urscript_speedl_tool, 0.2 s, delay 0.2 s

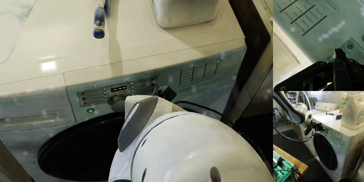R 54 769 418, 19 53 83, -63 71 -31, 0. Camera 748, 0 88 48, 100 0 0

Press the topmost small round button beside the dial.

speedl(in_tool([0.003, -0.002, -0.011, 0.00, 0.00, 0.02]), a=5)
rq_move(96)
